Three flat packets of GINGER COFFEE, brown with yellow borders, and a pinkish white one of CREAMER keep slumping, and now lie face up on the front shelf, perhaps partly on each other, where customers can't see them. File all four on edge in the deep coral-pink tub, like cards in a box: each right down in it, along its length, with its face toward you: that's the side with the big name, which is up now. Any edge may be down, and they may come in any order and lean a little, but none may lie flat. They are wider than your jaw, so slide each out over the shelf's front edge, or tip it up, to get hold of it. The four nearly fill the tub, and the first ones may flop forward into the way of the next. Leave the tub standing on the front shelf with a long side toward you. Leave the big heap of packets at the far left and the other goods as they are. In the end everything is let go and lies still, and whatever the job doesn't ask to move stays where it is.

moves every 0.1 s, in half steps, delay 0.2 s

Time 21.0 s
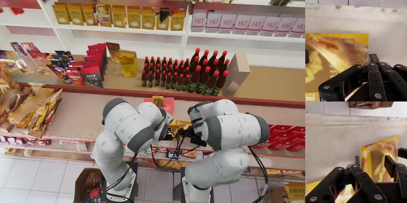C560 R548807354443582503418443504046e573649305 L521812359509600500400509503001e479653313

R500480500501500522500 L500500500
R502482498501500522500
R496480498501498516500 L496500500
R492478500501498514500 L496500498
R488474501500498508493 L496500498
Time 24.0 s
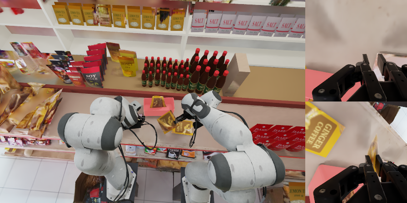C560 R537769369455589494430460440012e571646273 L473797376539592501408539500028e451647308

R480464547519464479490 L408510542499500478511
R478462549519464479490 L422522536499502478500
R478462549519464479490 L453534522499502484500
R480464549521464479490 L473528515499500488500
R480464551521464479490 L492512506502498494500
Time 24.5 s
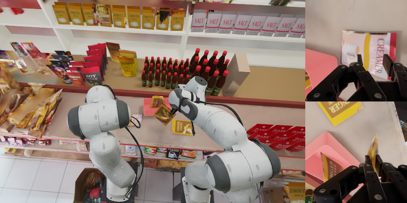C560 R531760380472596497449483416012e569646275 L453802384553585499415553499040e455651320

R478464551521464479490
R479474559519464479490 L502496500
R479486563521464479490
R481498567519466481490
R481500565519470481490
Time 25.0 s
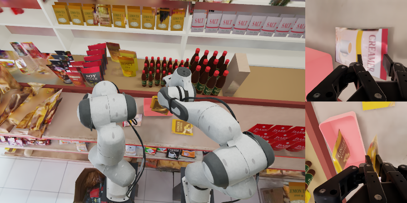C560 R524753394489599509482507402012e567646281 L452803385556583500417556499040e459654328

R488500549513480487490
R496498532510488492490
R503496514504494496490
R502496506
R502498502
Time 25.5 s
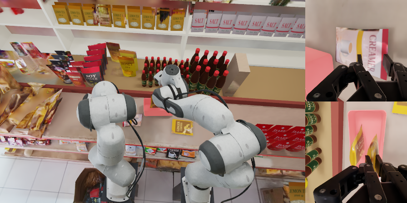C560 R521754404497598518501518402012e565646289 L452803385556583500417556499040e459654327

R502498504
R502496504
R504496504
R502498502
hold
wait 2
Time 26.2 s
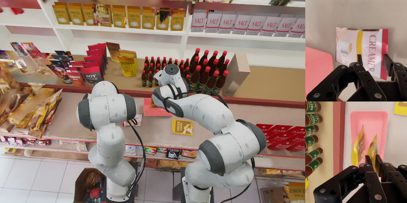C560 R521753404497598518501518402012e565646290 L452803385556583500417556499040e459654327

R500516502
R500530504
R498558508
R498572510
R500576510498500500490
R501572512
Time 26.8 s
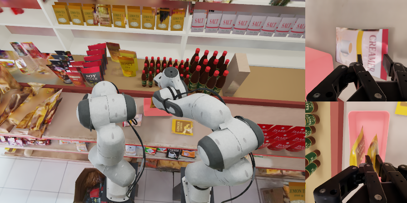C560 R521766405497598518501518402012e565647297 L452803385556583500417556499040e459654327

R499558516498502500490
R497550518496502500490
R499538522494500500490
R501530524494500500490
R501522518
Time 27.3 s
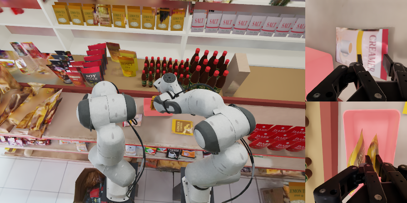C560 R521779408497599514500514401012e564650309 L452803385556583500417556499040e459654327

R501516512496498498490
R500506504
hold
hold
hold
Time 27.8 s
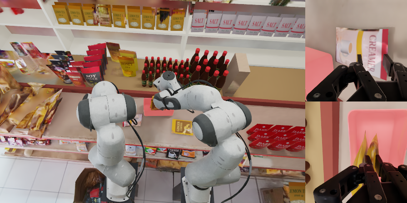C560 R521782411498599511501512401012e564652315 L452803385556583500417556499040e459654327

R500502500500500500516 L494500492500492500500
R500502498500500500516 L485500483500482500500
R500502494500500500516 L489500486502488500500
R500500492500500502506 L498500496
R500482494 L500502506
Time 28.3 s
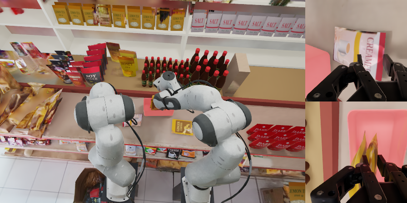C560 R521783410498599511501511401028e564652314 L450803382556583505417556493040e457653325

R500464496
R496438492500504500500
R489424488498508500500
R471446471496522502494
R452478458494536504494
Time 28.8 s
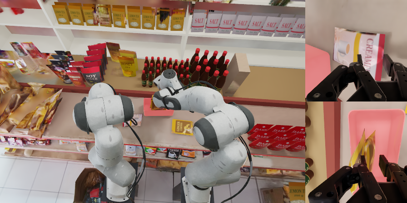C560 R520772409498599512498512401028e564650309 L450803383555583504417556493040e457652325

R435510449494544504490
R433512447494548504494
R433512445494548504490
R433512443496548504494
R437516447496550504491
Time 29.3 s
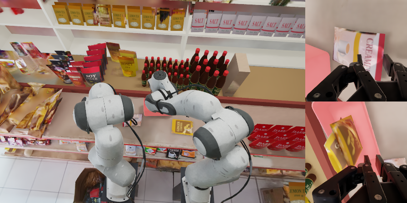C560 R505771397498600508458506409014e562649303 L450803383555583504417556493040e457653325

R440518451494550504495
R448528462494548504493
R456536468494548504500
R469548479496548504500
R477554483496550504500
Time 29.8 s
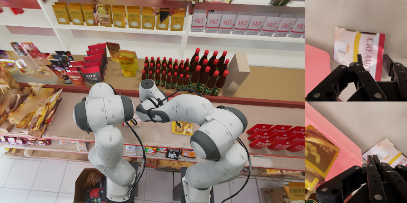C560 R490777385497600504421500439002e558650305 L450803383555583504417556493040e457653325

R486562491496550504500
R490566494496548504500
R490568498496548504499
R490568496496548504499
R490564496496546504499
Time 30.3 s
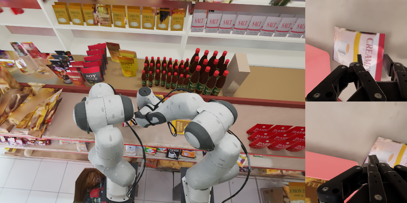C560 R486796382494600502401494486002e553656316 L450803383555583505417556493040e457653325

R492560498496544504499
R494542500496530502499
R494526500498518502499
R496506500500510500499
hold
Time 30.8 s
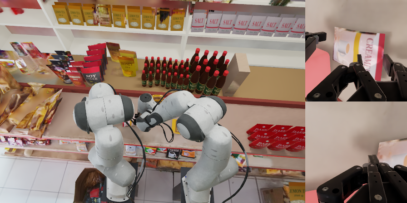C560 R485807381492600501401492515002e549660323 L450803383555583505417556493040e457653325

hold
hold
hold
R498506502 L500506500
R498514502500498500499 L500514500500498500500
R498520504 L500518500
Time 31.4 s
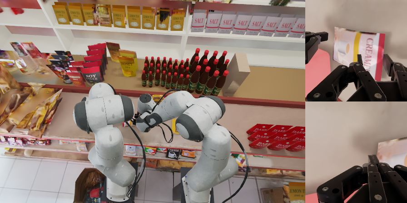C560 R485808381492600501402492516002e548661324 L450803383555583505417556493040e458653326

R498520504 L502518500
R496514504 L506514502
R496510502 L512514501
R484506503 L510510502
R474504503 L502504502
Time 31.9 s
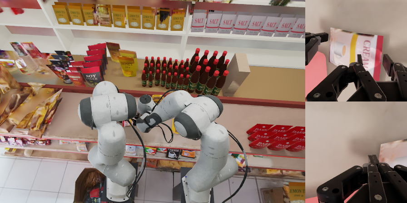C560 R485812381492600501401492515002e547663326 L452808383556583505417556492040e460655330

R478504503
R490504502
R496504502 L506490498502500490500
R496504500 L508484498503500482500
R496504500 L504480500507500478500
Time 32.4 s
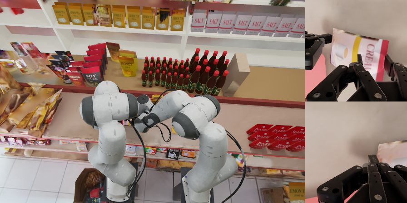C560 R482812382492600501401492515001e545664327 L452808383557582505418557492040e460656331

R496502500 L502482502507500478500
R500502500 L508482502507500482500
R502502500 L510480502507502486500
R504502500 L514476499510502494494
R504502500 L514472497510502498494
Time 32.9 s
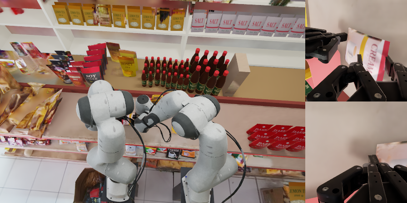C560 R481812382492600501401492515001e545665327 L454803383571570510430571497040e456656332

L512474495510502500488
L512478495508504502493
R502500498 L504490496504502502467
R502500500 L500496496502502500473
R502498500 L496500496500502500476
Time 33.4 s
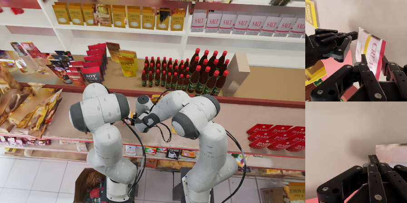C560 R482813382492600501401492515001e545665327 L457797383572568513431572504024e453653326

L498500498500500500486
L500500500500500500494
L500500500500500500495
L500500500500500500495
R518476493 L500488498502504502495
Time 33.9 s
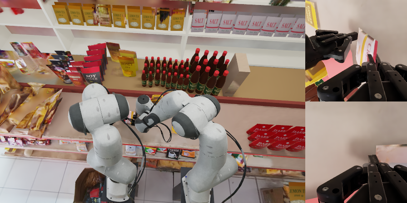C560 R482813382492600501401492515001e547663326 L456797383572568513431572505005e452652323

R533452488 L500474496504508504495
R569438483500498502514 L498442490510518510495
R587442482498498506500 L499418482517526513495
R611470483498498510510 L505398480521532517495
R615488486501498512500 L509396478521536521495
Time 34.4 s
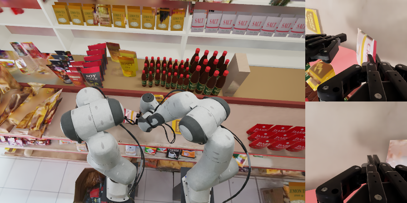C560 R495802379491600501401490514014e554656318 L456787381569572509428566520005e446649309

R617498486503498512509 L524412491521536523495
R615496486503498512510 L538430502521536523495
R617492486501498514518 L561454511521538521495
R615492486501498514510 L567460521523538521495
R616492488501498514518 L573464525523536521495
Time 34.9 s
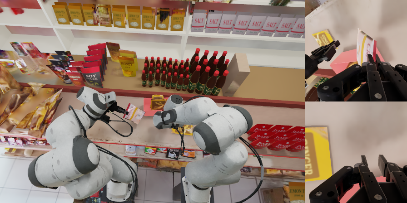C560 R527800376481598502403481512027e564649306 L465766380556582503432544558005e433649277

R616492488501496512509 L571464525523536521495
R618492490501496512518 L571462525523536521495
R616492490501498512509 L569460525523538521495
R598508491503498512511 L571466529523536521495
R582524492503498512500 L570472533523536521495
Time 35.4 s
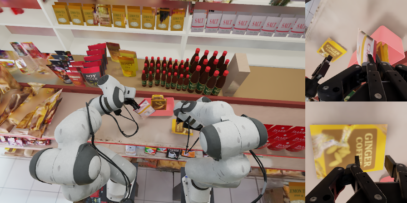C560 R559798373471596502405470510055e570647300 L485756386541591505453517587005e435649278

R550532498500498508500 L570486543521534519495
R530528503500498506500 L570492549519532517495
R508512506 L567502555519530517495
R502504504 L563506555519528517495
R498500504 L544506540513520511495
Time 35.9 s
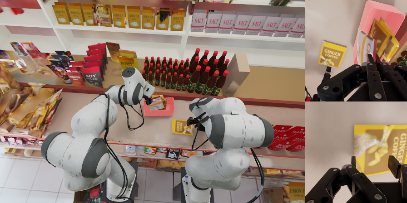C560 R572804372465593503407465508058e576649305 L504752397527596512483493598005e442646287

L525502525508512506495
L506496510504506502495
L502496504
hold
hold
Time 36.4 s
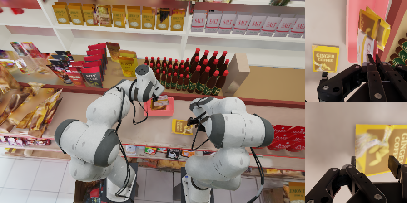C560 R572804372465593503407464508058e576649305 L510754402523596515494486599005e449645294

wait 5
L498516500
L498530500
L496556504500498500495
L496568506
L496574506498498498495
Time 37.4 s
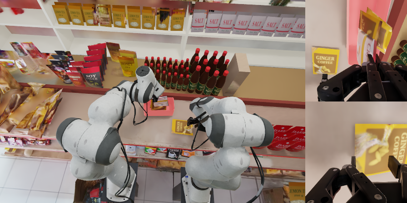C560 R572804372464593503407464508058e576649306 L510759403522596515493486599005e451646297

L496570506
L496558508498498498495
L496552510
L501540514496500498495
L501534518494500498495
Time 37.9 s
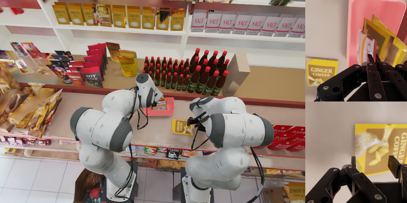C560 R572804372464593503407464508058e576649306 L509777404522597513491488599005e459647307

L501522516494500498495
L498514508
L498504502
hold
hold
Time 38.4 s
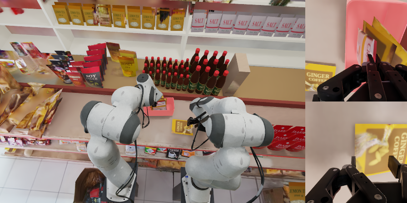C560 R572804372464593503407464508058e576649306 L509783407523597510491492599005e464649313

hold
R500500494500504500500 L498500500500500500516
R499498488 L498500500500500500516
R499498488 L498500496500500500515
R500496494 L500500490500500500506
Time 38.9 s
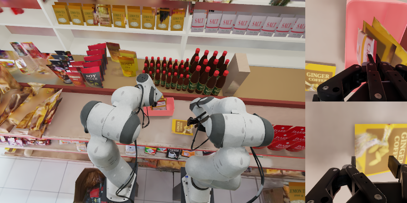C560 R572804371464593504407464510058e576649305 L509782407523597510491492599015e464649313

L502482490
L502464494
L504438494498496500500
L504428490496492502500
L525452471494478502494
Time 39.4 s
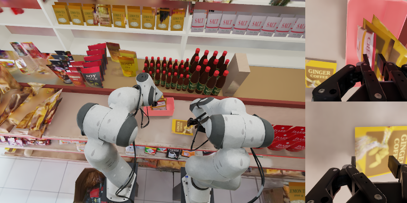C560 R572804371465593504407464510058e575648305 L509774406523597510489492599021e461648308

L544486454490464502494
L559516441490456504490
L561516443490452504495
L557518443488452505490
L553522443488452505495
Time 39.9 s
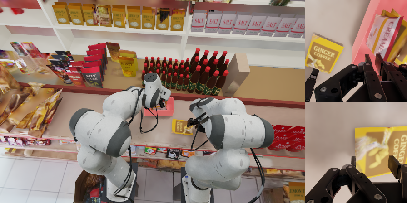C560 R572804371465593504407464510058e575648304 L522771393518598509454501589009e459646303

L544536452490450504493
L538548456490450504500
L526564465490452502500
L521570471490452502500
L515578475488450503500
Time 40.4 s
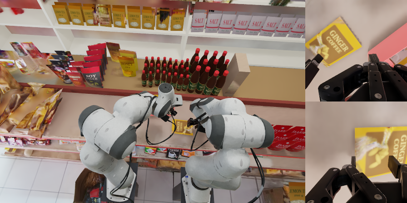C560 R572804371464593504407464510058e575648304 L532781382513599505421507561001e465648306

L511582475488452503500
L511582479490454502499
L509578480490456502499
L509554486494468502499
L508532492496482502499
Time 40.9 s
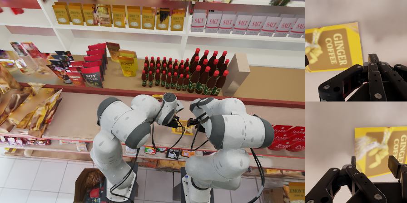C560 R572804371464593504407464510058e575648304 L534804375509600500402509517001e477653315

L504510496498492500498
L500504498
hold
hold
hold
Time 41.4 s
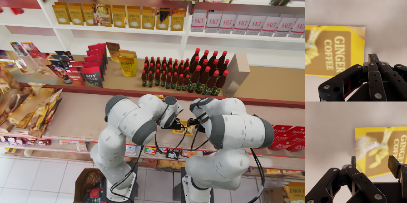C560 R572804371464593504407464510058e576649305 L535807375509600499401509511001e481656319

R498510500500502500500 L502510500
R496520500 L502518500
R496528500 L504522502
R496528504500502500500 L506520502500502500499
R496518506 L506514502
R496512504 L504510502
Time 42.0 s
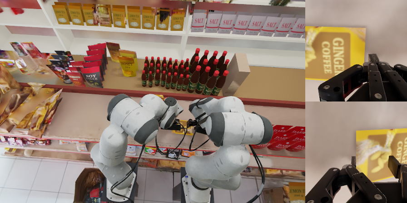C560 R571808370464593504407464512058e576650308 L536810375508600499401508512001e483657321

R498508502 L514506499
R500506502 L528502497
R500504502 L526502497
R496502502 L518504495
R490490502501500520500 L512504495
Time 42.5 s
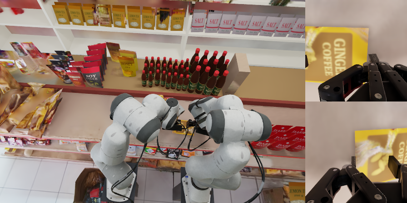C560 R572810370465594505407465512058e578651311 L539812375508600499401509512001e485658322

R488478503504500538500 L510504496
R488468505506498552500 L510504496
R488468507508498548500 L510502498
R488476505506500538500 L502502500
R486476505504500532500 L494502500
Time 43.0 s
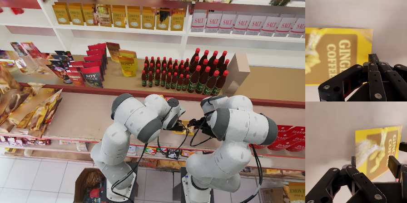C560 R570804370439579507422438510058e582651310 L540812375509600499401509512001e486659322

R484472505503498516488 L494502500
R484470505500498504488 L496502498
R484470501500500500478 L498504496
R480472499498498502487 L500504496
R488486499498498502460 L502504496
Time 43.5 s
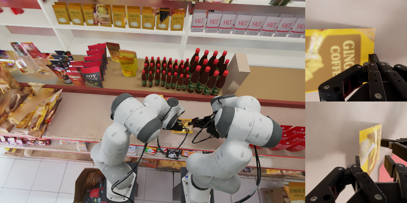C560 R568797371429570509430429509044e585651309 L539812375509600499401509512001e485659322

R494496498498498502467 L502504494
R498500500500500502468 L504504494
R494500500500500502479 L504506494
R492500500500500502489 L504506494
R492500500500500502492 L504504496
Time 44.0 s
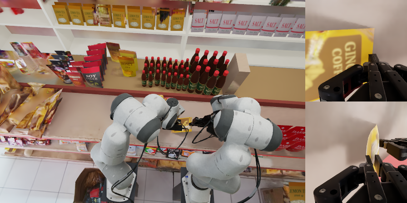C560 R568795371429570509431429509009e583650306 L538812375508600499401509512001e484658321

R492500500500500502492 L504504496
R492500500500500502492 L504504496
R492500500 L504504496
R492500500 L504504496
R490490502502494500492 L488478497
R488480503504490498492 L472450499
R482450507510480490492 L434426503500500498499
R484430511513474485492 L406426504500500496499
R472416509515466481492 L382452504498500490499
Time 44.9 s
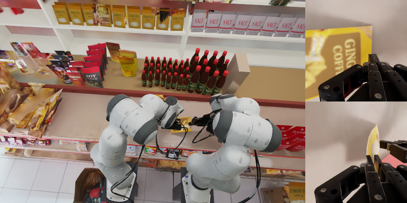C560 R566789372432573505427432497009e578648299 L530801376510600499401510512001e476653316

R470418509517460479492 L382468500497498486499
R463430516517460479492 L378478502499498484499
R457438518517460479492 L378474500499500486499
R451454518517460479492 L380472500497500486499
R447460521519460479492 L378472502497498484499
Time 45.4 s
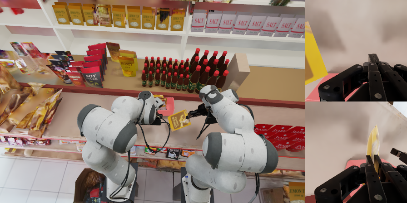C560 R557771375445584496423448462009e569645284 L501794377520598498403520510001e459647305

R447462523519460481492 L380474504499498484499
R447460523519460479492 L380474502499500486499
R447458523519462479492 L388474501497500486499
R445458521519462479492 L392474501497500486499
R447460521519460479492 L426482502498500492499
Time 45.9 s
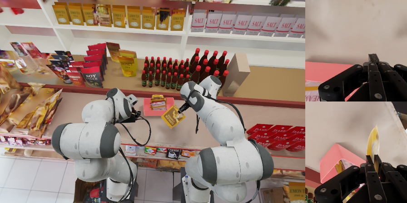C560 R542760381465594495437473427009e564646276 L469787378533594498406533507001e447646295

R449460524519460479492 L456488500498500496498
R447460527519460481492 L490496498
R445462527519460481492 L494500498
R446472539519460479492
R444482549519460479492
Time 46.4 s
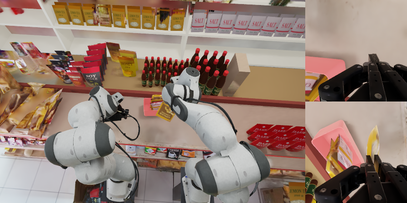C560 R528750386484599503467498406009e561647274 L457785379537593497407537507001e444646292

R447496561517462481492
R451502566517464483492
R464504550511476487492
R476502533508486492492
R493498516504492496492
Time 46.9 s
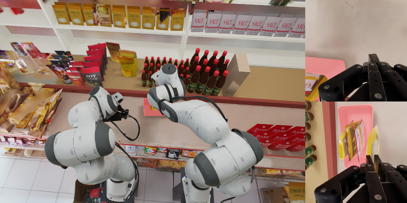C560 R515748399498599516500516401009e560646282 L458785379537593497407537507001e444646292

R494496508
hold
hold
hold
hold
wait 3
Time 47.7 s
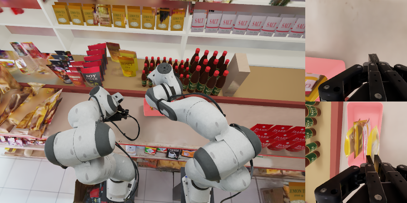C560 R514748401499598517504517402009e561646286 L458785379537593497407537507001e444646292

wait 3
R500514500
R500530502498502500492
R500554506
R500568510500504498492
R500574510
R500570510
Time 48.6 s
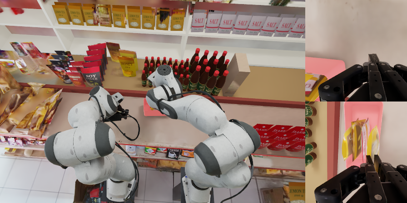C560 R514758401499599515502515401009e562647292 L458785379537593497407537507001e444646292

R501560512498502500492
R501554512
R499540516496502500492
R499534516496502498492
R501520512496500498492
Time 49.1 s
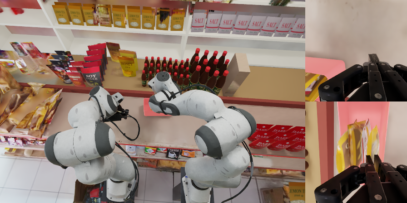C560 R514774404499599513501513401009e565649305 L458785379537593497407537507001e444646292

R500514510496500498492
R500506504
R500506502
R502504502
R502504500
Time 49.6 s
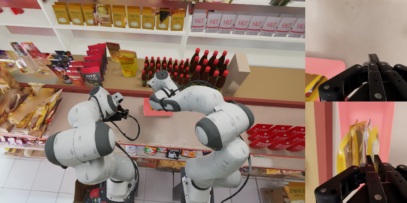C560 R514776405500600509500509400009e566651311 L458785379537593497407537507001e444646292

R502504500
R502504500
R502504500
R502504500
R502504500502500500516
R502504498502500500516
R502504494502500500515
R500500490500500500506
R500478494
